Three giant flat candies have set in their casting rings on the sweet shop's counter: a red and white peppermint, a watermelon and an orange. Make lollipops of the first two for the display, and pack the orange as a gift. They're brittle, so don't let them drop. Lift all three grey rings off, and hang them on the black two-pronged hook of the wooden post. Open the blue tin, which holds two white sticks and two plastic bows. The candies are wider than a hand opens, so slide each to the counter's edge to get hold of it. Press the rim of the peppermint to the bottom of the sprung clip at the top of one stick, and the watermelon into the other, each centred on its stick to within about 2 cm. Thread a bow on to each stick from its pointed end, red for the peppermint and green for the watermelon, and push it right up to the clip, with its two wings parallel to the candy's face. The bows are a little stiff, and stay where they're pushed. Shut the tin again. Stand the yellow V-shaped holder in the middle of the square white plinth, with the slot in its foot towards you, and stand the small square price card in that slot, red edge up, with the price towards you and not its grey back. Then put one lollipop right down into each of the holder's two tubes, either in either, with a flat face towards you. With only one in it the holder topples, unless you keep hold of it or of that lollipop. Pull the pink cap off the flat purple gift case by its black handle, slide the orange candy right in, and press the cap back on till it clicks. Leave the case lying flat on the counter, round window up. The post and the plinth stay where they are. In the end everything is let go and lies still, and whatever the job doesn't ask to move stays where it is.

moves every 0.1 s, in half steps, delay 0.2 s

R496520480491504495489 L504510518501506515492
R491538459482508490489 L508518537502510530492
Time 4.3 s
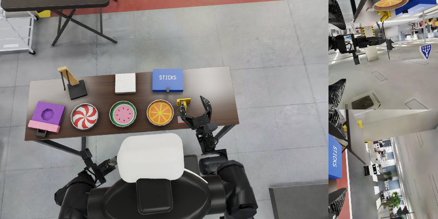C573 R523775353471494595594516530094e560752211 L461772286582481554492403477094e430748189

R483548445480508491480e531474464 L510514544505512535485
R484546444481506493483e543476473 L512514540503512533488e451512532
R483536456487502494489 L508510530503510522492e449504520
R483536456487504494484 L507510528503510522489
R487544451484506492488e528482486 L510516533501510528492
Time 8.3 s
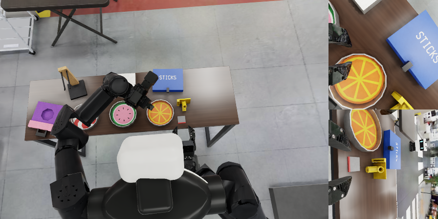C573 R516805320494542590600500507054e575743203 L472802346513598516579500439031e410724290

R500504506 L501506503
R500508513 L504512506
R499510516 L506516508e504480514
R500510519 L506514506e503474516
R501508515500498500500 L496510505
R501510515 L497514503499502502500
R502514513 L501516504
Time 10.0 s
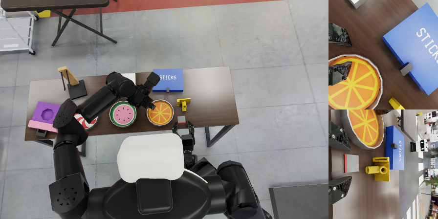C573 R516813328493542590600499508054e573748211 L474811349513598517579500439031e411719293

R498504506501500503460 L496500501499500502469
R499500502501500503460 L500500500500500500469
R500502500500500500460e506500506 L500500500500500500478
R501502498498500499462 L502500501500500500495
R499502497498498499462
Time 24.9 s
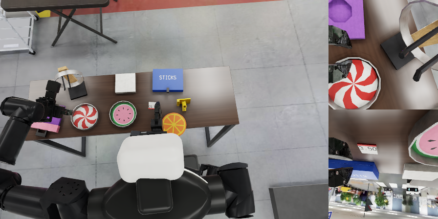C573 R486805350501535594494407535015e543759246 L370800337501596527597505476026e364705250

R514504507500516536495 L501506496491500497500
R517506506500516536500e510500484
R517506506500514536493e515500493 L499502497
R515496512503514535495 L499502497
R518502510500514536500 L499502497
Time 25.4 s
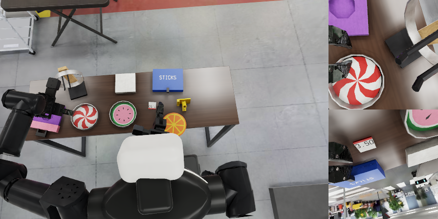C573 R488807352501536593530411535003e543759239 L371801336505598517597500476026e366707256

R517508506498514535500e511500487 L499502497e498486506
R519506507498516535500e517500495 Le498484506
R516500510501514534500 L494500498
R518500510503514535500
R519508507501516534500
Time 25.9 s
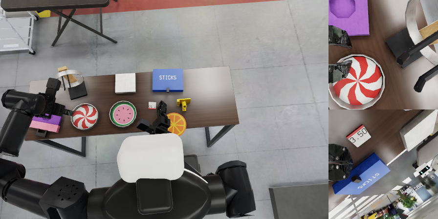C573 R490807354500536593561426529000e545759236 L370802336505598517597500476026e366705256

R517508506498516535500e516500501
R515510505498514535500e526500509
R517500512503512533500
R516502510501514534500
R518510504499514534500
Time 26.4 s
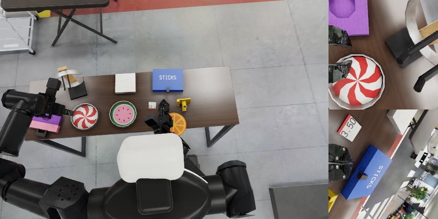C573 R492807356499535594585451519000e548759234 L371802336505598517597500476026e366705256

R515508505501514534500e518500508 Le498488506
R518512504498514535500e526502515 Le498486506
R514506509502512532500 L497498497
R512502508501514534500
R515510505498514535500e508500507
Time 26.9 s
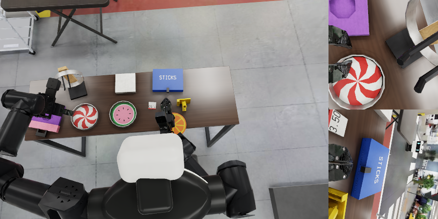C573 R495808358499535594598482507000e550759233 L370802336504598517597500476026e365703256

R512508502500508519500e515500512
R506504502
hold
hold
hold
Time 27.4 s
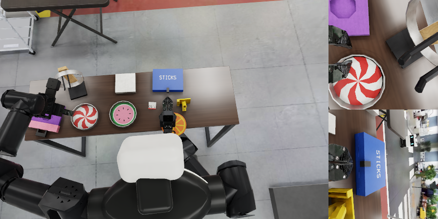C573 R497808359500534594600500500000e550759234 L370802335505598517597500476026e365703256

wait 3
L501508503
L502516505498502499500
L503522503
L504520506
L503516503
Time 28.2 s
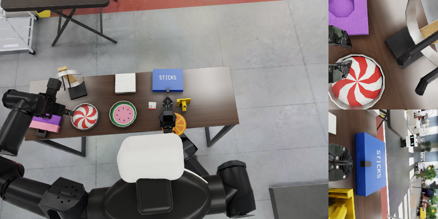C573 R497808359500534594600500500000e550759234 L371803336505598517597499476026e366704257

L502520501
L500522500
L503520499499502502500
L503518499
L500518500
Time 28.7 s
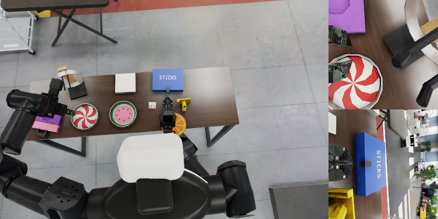C573 R497808359500534594600500500000e550759234 L371807337505598517597500475026e367706259

L500518500
L501518498
L503512499
L501508498498500499474
L499504497498500499474
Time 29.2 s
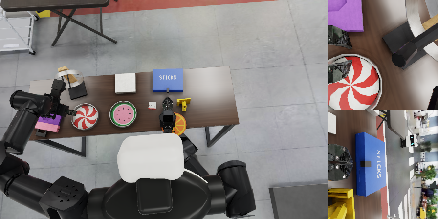C573 R497808359500534594600500500000e550759234 L372811338504598517597500475026e368707260

L499502497500500500482
hold
hold
hold
hold
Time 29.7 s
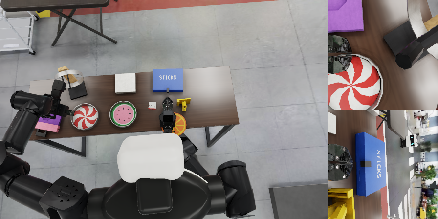C573 R497808359500534594600500500000e550759234 L371811337504599517597500474003e368707260

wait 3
R500504517 L507500486
R501506534 L513498469
R501502539 L518498453
R501498534e518500551 L521498446
R500486519496502501500e535498546 L522500442
R498466512494498498500 L522500442
R490444509491498501500 L520500450
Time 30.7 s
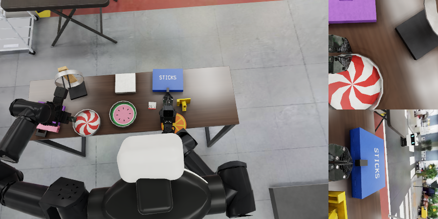C573 R498810366501536593600500499000e551759241 L376811328504598517597500475003e364705252

R495432515489500502500 L517500457
R498418529489500502500e525494551 L510496478
R500416538489500502500e523490567 L502492494
R500428538494500500500 L501492504
R498434542491500501500 L499482504
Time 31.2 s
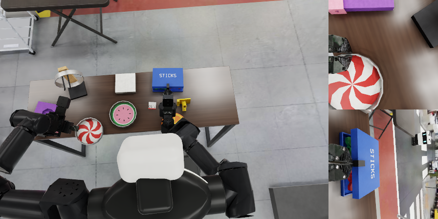C573 R498798368500548588600500500000e557758249 L379811317505599516597500475003e361702244

R499442546485500501500 L500470506
R501434553490502503500e492480578 L497468508
R500438566489502502500e493470595 L499456508
R505446578484500499500 L501444504
R503446588485500501500 L499458510
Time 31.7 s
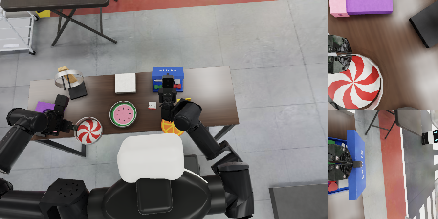C573 R497785378500558581600500500000e555755265 L379806317505599516597500474003e361700243

R502460579487502502500 L499484508
R503476558489502501500e497452575
R501486547491500501500e510454563
R506492542492500497500
R501494534494500500500
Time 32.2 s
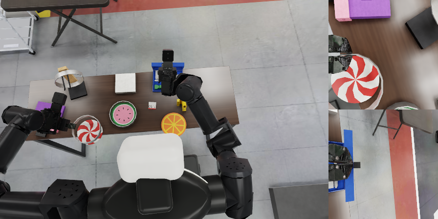C573 R497777393499568573600501500000e550746285 L379800318505599516597500475003e360698242

R497494527496500501500
R497496520496500501500e510470531
R497496516e515470529
R504498518499500497500
R499500515496500499500
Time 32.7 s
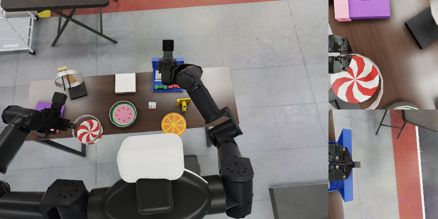C573 R497777401500572569600501500000e550737295 L379800318505599517597500475003e360698242

R497500514
R495500513496500501500e505476521
R495500509e511478518
R502496507
hold
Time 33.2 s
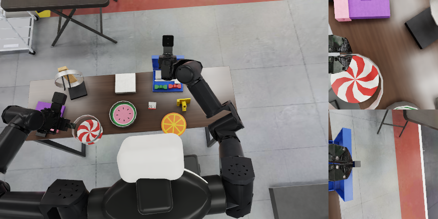C573 R497777405500575567600500499000e551733299 L379800318505599517597500475003e360698242

hold
hold
R500492477499500504514 L495490509515500505498
R499484455498502506505 L492478518530498510498
R498490457492512516505 L489478509532498511498
R497500467487520525500 L492480504532500511498
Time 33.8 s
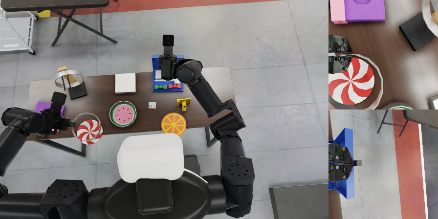C573 R498775402501575566600500498003e552733299 L379797321502597526597505475003e359695239

R500510477486526527505e508516484 L489482502531500513498
R499516478486526529505e512512485 L490482503531500513498
R505522480485526524506 L492482504532500511498
R504526482485526524500 L492482504530500510498
R499526485483526526506 L490482503530500512498
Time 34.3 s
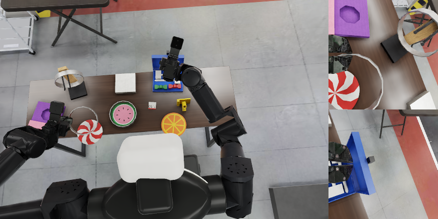C573 R498777395496582558595520478006e554737295 L376790327491582556596523481003e358685226

R501530485481528523500e504504495 L492480506532500511498
R502528488483528524506e509500499 L494484504532500511498
R506528489483528519505 L492484504532500511498
R504528489481530519506 L492484506532500511498
R499528489482530521505 L489486507531500513498
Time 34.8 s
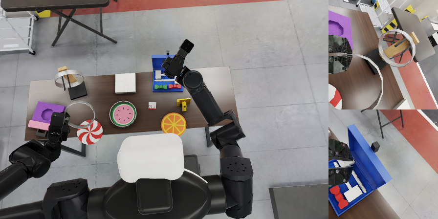C573 R499783392491588547580534451013e553740292 L374782331483559579592538491003e358683222

R499528491482530521506e503496503 L492486510532500511498
R501530490481530519505e507492509 L492486512532500511498
R506526494483528513505 L492486512532500511498
R501526492480530516500 L491486514534500512498
R499526491480532516500 L492488516534498512498
